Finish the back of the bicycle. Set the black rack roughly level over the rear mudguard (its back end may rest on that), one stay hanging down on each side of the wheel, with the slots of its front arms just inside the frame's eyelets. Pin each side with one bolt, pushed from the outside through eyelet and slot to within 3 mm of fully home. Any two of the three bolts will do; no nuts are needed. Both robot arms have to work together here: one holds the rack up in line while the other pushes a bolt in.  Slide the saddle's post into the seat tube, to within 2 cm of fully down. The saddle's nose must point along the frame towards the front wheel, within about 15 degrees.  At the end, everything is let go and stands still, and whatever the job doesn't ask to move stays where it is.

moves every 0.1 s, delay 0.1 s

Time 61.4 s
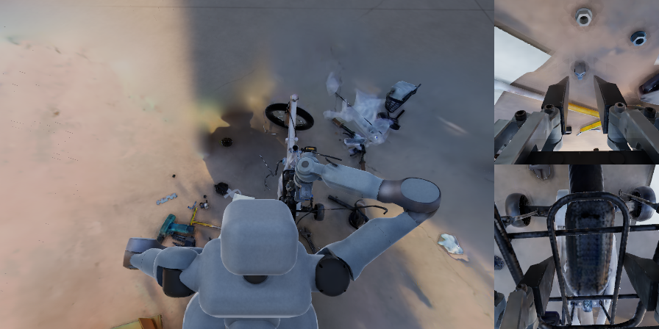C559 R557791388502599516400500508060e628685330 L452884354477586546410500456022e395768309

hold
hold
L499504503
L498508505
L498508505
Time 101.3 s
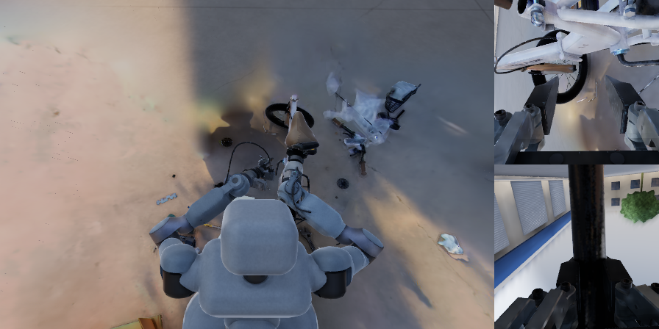C559 R562749444524495597403495524017e613766313 L533791430556548568489585449042e420775327

L498492503496488490521
L500490500495487487536
L500490500495487486526e527523476
L499490501496488485523e529524471
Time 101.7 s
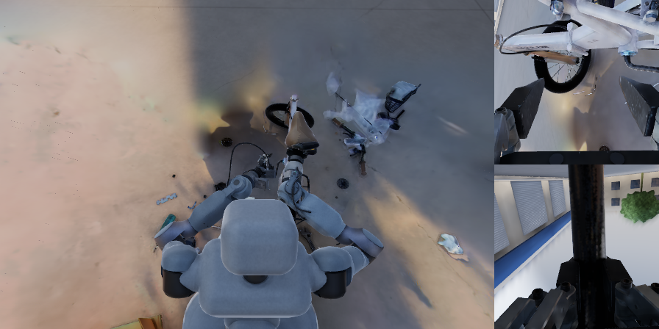C559 R562749444524495597403495524017e613766313 L533788431551543574509583445074e425780323

L499490501496489483511
L497491502496491483505
L498489502496492482500
L498489502497492482500
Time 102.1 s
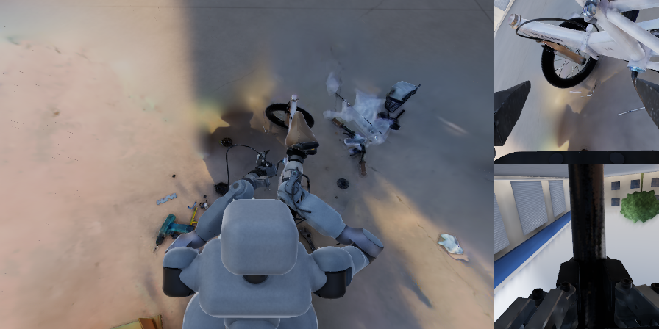C559 R562749444524495597403495524017e613766313 L532784432550535579537574444091e435788312

L499489502497493482500
L499491501496495481500
L498490502495497481500
L498492502494498481500e505502491
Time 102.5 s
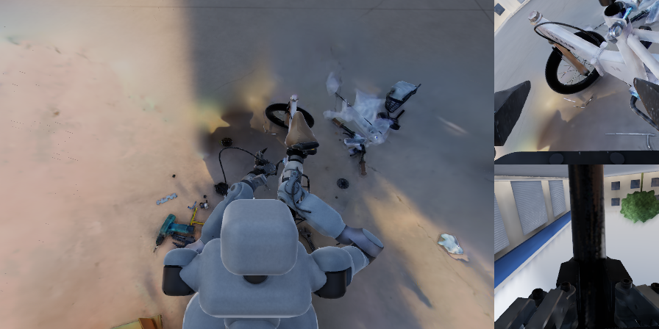C559 R562749444524495597403495524017e613766313 L532779433551526582559559445091e443792303

L498491503494498481500e499501496
L497493503494499483500
L497493503494499483500
L499493503493499482500
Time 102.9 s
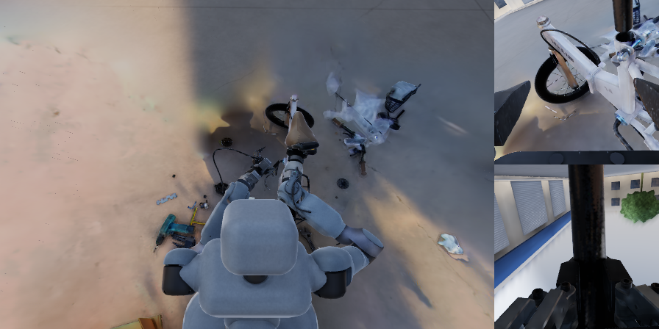C559 R562749444524495597403495524017e613766313 L532775434556518581573536442091e446792300

L499494502493499482500e498500498
L499494502492499482500e492499503
L499496502491500485500
L501494502490500484500
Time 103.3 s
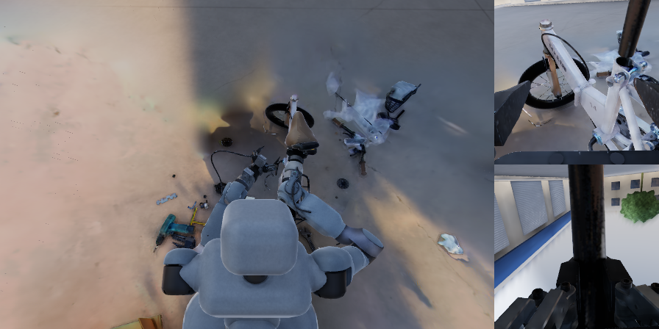C559 R562749444524495597403495524017e613766313 L532772434559511580580508440091e448793298

L500494502489499483500
L500496501489499483500e499500502
L500495502489499484500e493499505
L500496502490500486500
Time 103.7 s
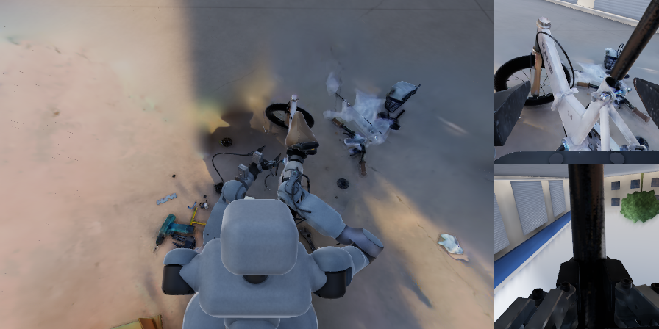C559 R562749444524495597403495524017e613766313 L532770435561509579579479442091e453793297

L503494501490500484500
Re497504499 L502496501489500484500e505500499
Re496504499 L501498501488499484500e497500503
L502498501488499486500
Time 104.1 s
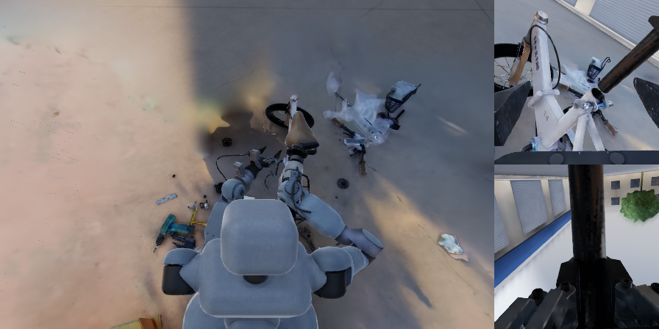C559 R562749444524495597403495524017e613767313 L533768435562506578571452448091e455793297

L504498500487499487500
L504497500486499487500e496499508
L504496500487500488500e493499509
L504496499487500488500
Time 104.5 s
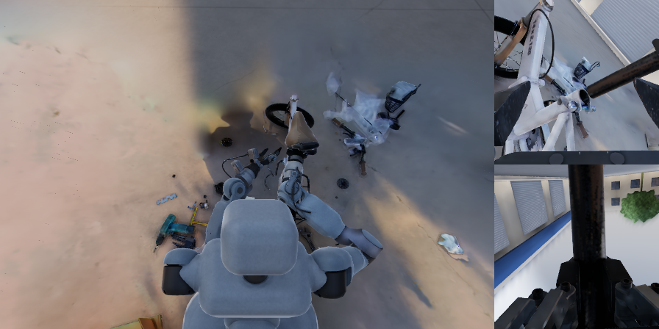C559 R562749444524495597403495524017e613767313 L534768435562509578559429461091e455793299

L504497500487499487500
L505496500487499487500e496498508
L505497500487499487500e493498510
L505497500487499488500
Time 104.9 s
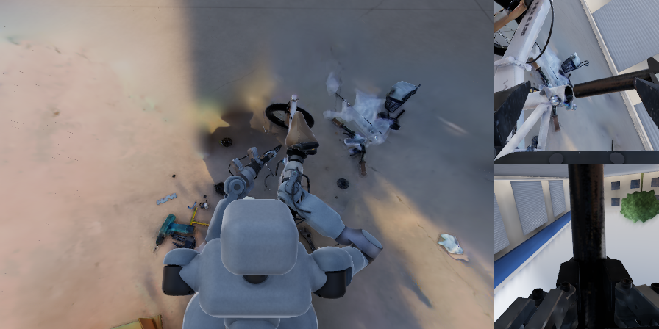C559 R562749444524495597403495524017e613767313 L536767435563512577544413478091e455792301

L505498499486499487500
L505496500486499486500e496498509
L503497501487499487500e493498510
L502499500493500494500
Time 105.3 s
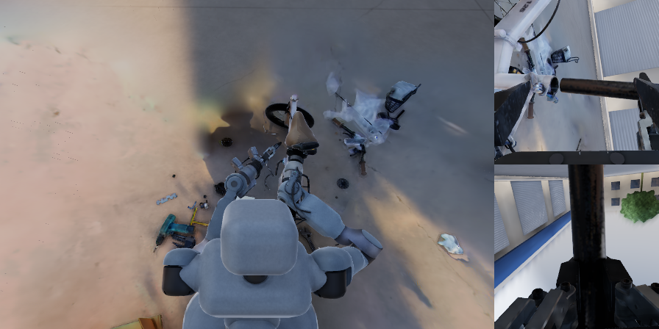C559 R562749444524495597403495524017e613767313 L538766435565515575525403498091e455792304

hold
hold
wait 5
L505486503500508501500
L509473506499515503500
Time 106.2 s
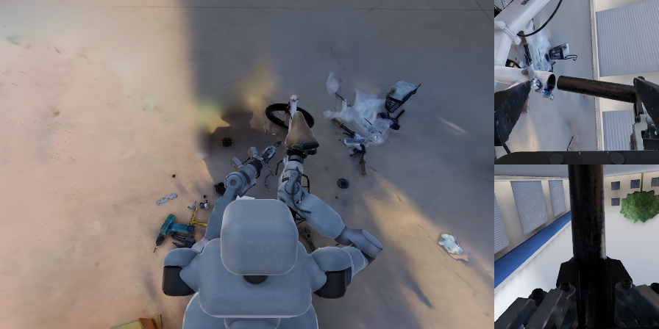C559 R562749444524495597403495524017e613767313 L540766434567517572522403502091e453790308

L506463512501516504494e474476559
L507464511501517503494e468470561
L507469511500518505492
L509468511500517505495
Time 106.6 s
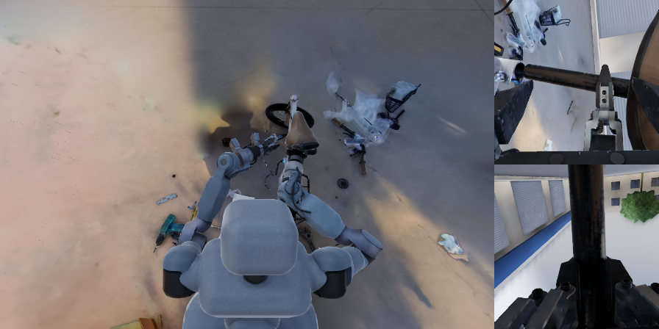C559 R562749444524495597403495524017e613767313 L544753436583520552526403496085e445782327

L504480510500509502500e488474533
R498502500 L501491505e489488513
R498502500 L501503500
L502502499
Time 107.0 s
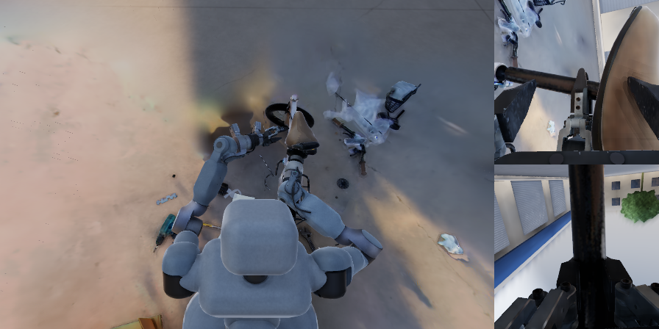C559 R562749444524495597403495524017e613767313 L545746439587523543528404493082e441774339

L502501499
hold
R502504503499499505490
R505509506498498510490
R507508504498499507490
R508505502
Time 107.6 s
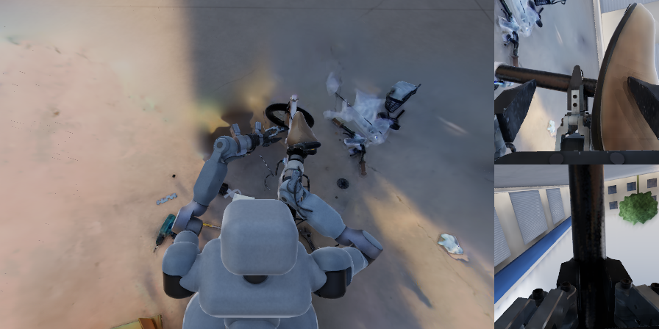C559 R562751445522499598403488522017e613768312 L545746439587523543528404493082e441773339

R507503502
R507503501
R507503501
R507502501500501499490
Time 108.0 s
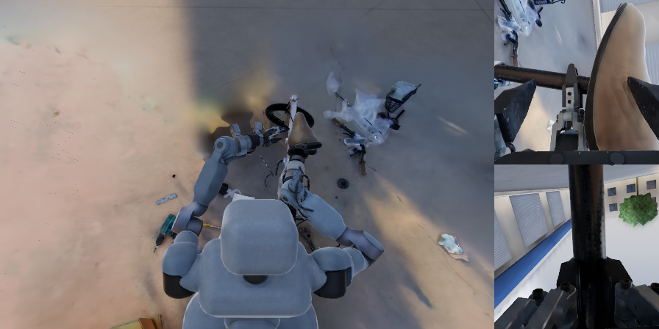C559 R563753445522500598403487521017e613767311 L545746439588523543528404493082e441774339

R507502501
R508504501500501498490
R506505501500502497490
R504506501499502497490
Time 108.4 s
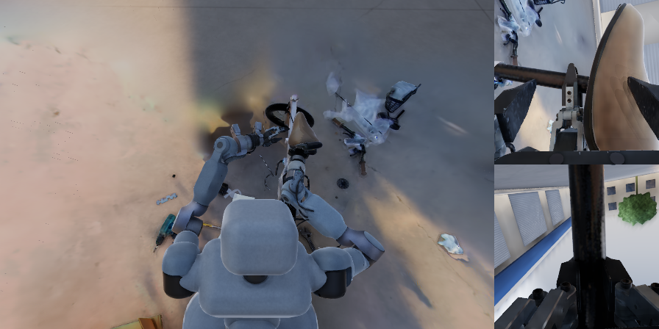C559 R564753446521499598403488521017e614767311 L545746439588523543528404493082e441774339

R502506501499502498490
R501507501499502497490
R500507501499502497490
R499508502498501497490
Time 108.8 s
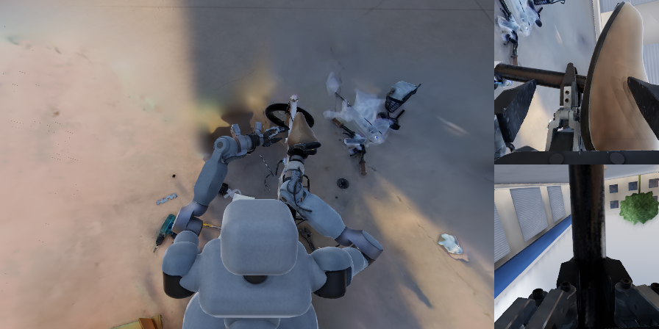C559 R563753446523497597403491523017e613768312 L545746439588523543528404493082e441774339

R500508501498501498490
R502508501
R502507500
R502507500
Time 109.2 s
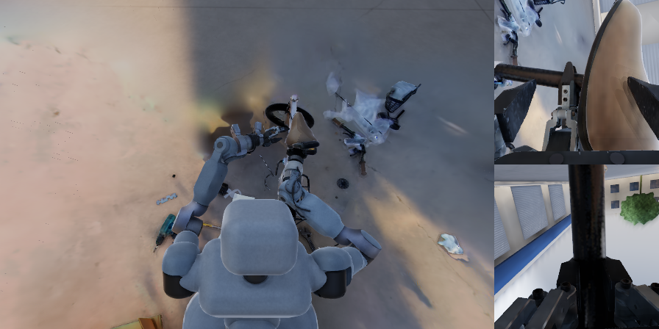C559 R563754446524497597403493523017e612768313 L545746439588523543528404493082e441774339

R501505500
R501503500
R501502500
hold
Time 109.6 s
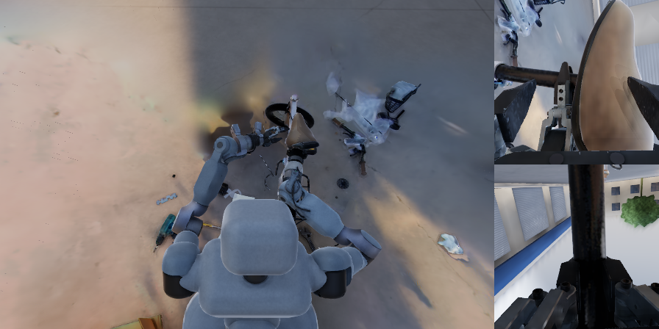C559 R563755446524498597403494524017e612768313 L545746439588523543528404493082e441774339

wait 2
R500505501
R500509502
R499512503500500499490 Le481491506
R498511503 Le475488508
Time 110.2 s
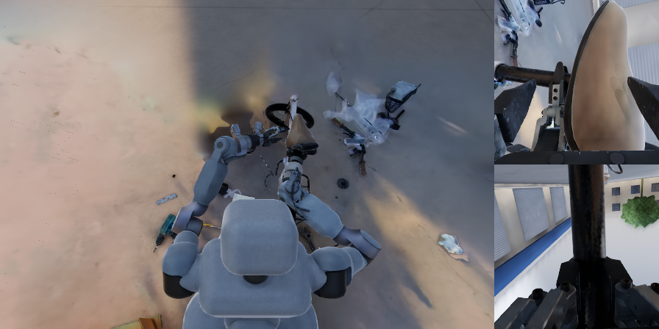C559 R563758447524499597403494524017e612768312 L546746439588522542527404493082e441773339

R498511503 L506503509501498502500
R499510502500500499490 L518502515501496500500
R499506501 L523502517501495499500e499486514
R499502501 L519503516501496499500e491483516
